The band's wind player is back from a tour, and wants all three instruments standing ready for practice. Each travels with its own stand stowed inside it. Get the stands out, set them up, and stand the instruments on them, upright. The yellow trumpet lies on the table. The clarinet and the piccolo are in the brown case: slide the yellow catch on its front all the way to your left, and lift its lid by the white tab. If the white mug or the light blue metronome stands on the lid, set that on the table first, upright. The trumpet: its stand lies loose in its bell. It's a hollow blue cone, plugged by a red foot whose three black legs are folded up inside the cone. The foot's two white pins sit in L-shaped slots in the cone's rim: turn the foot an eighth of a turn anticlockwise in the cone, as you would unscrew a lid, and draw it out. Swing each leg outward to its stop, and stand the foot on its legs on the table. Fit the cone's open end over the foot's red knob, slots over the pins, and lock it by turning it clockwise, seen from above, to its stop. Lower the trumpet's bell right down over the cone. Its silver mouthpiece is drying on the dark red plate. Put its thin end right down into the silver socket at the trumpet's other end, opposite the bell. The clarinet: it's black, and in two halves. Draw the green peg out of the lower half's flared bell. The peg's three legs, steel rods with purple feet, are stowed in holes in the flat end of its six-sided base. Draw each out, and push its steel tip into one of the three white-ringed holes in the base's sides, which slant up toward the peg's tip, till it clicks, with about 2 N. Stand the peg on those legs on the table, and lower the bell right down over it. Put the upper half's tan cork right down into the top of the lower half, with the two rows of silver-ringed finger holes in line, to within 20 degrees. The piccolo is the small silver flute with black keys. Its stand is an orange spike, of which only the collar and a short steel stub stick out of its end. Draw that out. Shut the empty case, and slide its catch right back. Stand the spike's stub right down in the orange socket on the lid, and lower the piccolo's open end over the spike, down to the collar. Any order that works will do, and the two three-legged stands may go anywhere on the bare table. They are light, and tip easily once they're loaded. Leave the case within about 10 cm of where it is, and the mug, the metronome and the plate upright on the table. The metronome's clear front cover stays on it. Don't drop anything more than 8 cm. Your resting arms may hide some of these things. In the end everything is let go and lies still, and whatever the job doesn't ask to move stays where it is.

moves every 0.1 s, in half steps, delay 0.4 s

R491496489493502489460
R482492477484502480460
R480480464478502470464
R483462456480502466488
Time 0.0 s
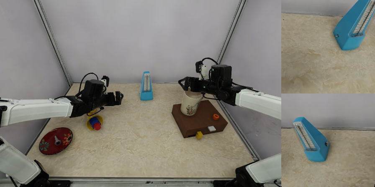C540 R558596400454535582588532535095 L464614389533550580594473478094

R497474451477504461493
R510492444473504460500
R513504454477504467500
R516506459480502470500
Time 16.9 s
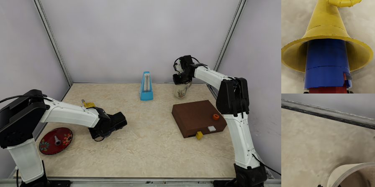C540 R559629446485574565597498524014 L441646363456570556581505558034

R500506500
R500504500
R500504500
R500504500
R500504500
R500504500
hold
R500504500
hold
hold
R500504500
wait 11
R500504500500500500527 L513492479497500503490
R500504500500500500527 L528484459492502506490
R500502500500500500524 L544476439487502508490
R500498506 L550470426486502510490
R501478503 L545466416485498514490
R503458497 L541462408482496517490
R504438493 L534458417481502519490
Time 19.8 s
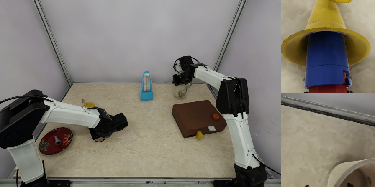C540 R559630445485575564597498524039 L446645359457572555582506556035

R504418489 L527456427479508518490
R504394482506500502500 L514446458477528513490
R505374478509500503500 L511440485474548508490
R503368467511496510532 L521430507475568500490
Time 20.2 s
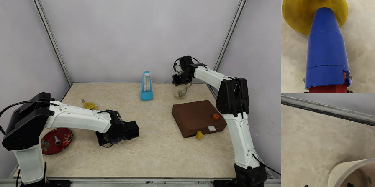C540 R559630445485576563597498525039 L456642348458575551584512553035

R503362454513490517532 L534416518476584490490
R486360428516476535520 L542418525477592486490
R473370404518464548500 L544430525479596487490
R457388389521456558500 L546442526482600490490
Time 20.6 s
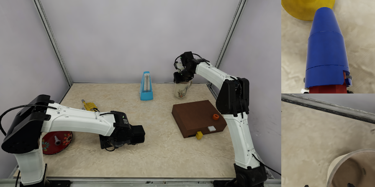C540 R560625442486579560597498525045 L462637341462579548590520539035

R451392395528452560500 L551446525485604487490
R442394401537452565500 L549444525491606484490
R438394401541450566500 L549440523494608479490
R441390398546450570500 L551438517500610475490
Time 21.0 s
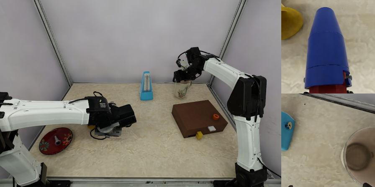C540 R556613425467577554592514536071 L467623344492588547599512494034

R446382398547450573500 L556436515506612470490
R451380393547446575500 L567428514512612464490
R453380387545444574500 L577418517516610457490
R445390380542438569500 L591402524522608448490
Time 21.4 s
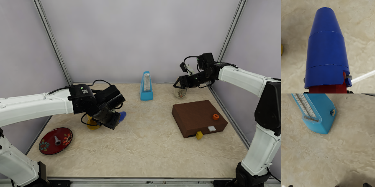C540 R549608404438562548576535555071 L469616348516591537587504452034

R435402373540434562500 L605384533527604437490
R418414380539434553500 L611384539531598432490
R406426384540436545500 L609390540532594430490
R403436400538446538500 L591402530529578438490
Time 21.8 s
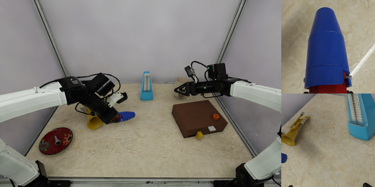C540 R543600386413533537549548573071 L472611350540589523558495418034

R413444418534456532500 L578404524530566442490
R437454448528472524500 L556420508524548453490
R454466466521480520500 L542430499518534464490
R478472482516490514500 L532442498514522471490
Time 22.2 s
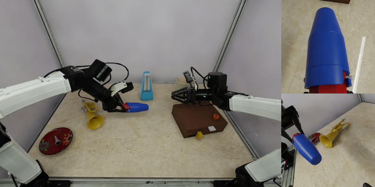C540 R530595368401510512515546587071 L483602358565575509522492403034

R492476491511494510500 L527448503513516475490
R499480497508498507500 L524454504512514477490
R501484498506498506500 L523454506511512478490
R501486498504498506500 L522458505509510480490
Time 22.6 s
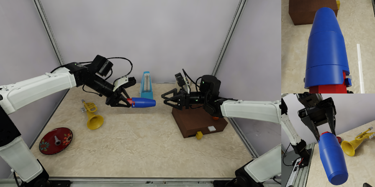C540 R521592360400501500500539592071 L487598358573568502507496400034

R501488498505498504500 L516466503507506485490
R501492498 L510482501503504491490
R501496498 L504496499
hold
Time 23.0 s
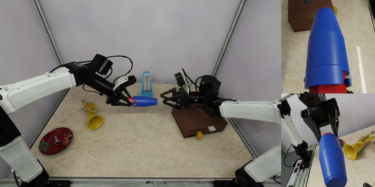C540 R521590360400499500499537593071 L489594358577563501503499400034

L498504499
L498506499
L498506499
L498506499
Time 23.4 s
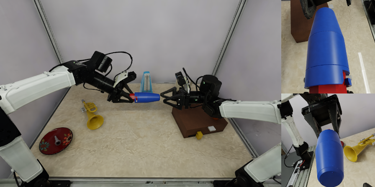C540 R521589359400498499498535594071 L490591359580559501500501400034

L498506499
L498506499
L498506499
L498506499
L498506499
L498506499
L498506499
L498506499
L498506499
L497506501
L498506499
L498504499
R475498506 L498504499
R449494508 L498504499
R427494509499500502500 L498504499
R425486511 L499504497
R447482514505506504500
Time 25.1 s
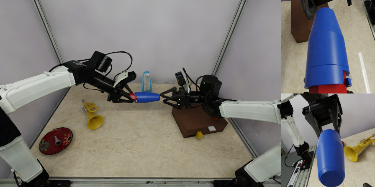C540 R521589359400498498498536593071 L490591359580560501501501400034

R459476516507508504500
R463474515507508504500
R461476515506506506500
R463480511505504504500
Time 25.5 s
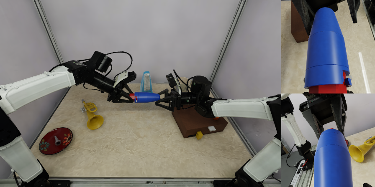C540 R510592358400499495495539592071 L490592359580560501501501400034

R471482511505504504500
R475478511507504504500
R475476511506504506500
R474478508507504504500
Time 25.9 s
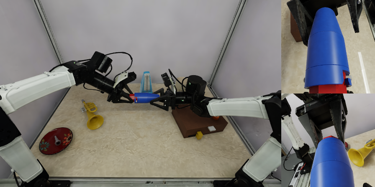C540 R506591359400499496496538592071 L490592359580560501501500400034

R472480508505504504500
R478476508507504504500
R484476509506504506500
R491480509505504504500
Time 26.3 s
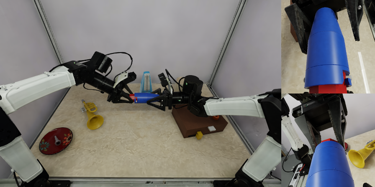C540 R503592359400499496496539592071 L490592359580560501501500400034

R491482509505504504500
R491480508507504504500
R491480508507504504500
R494482506505502504500
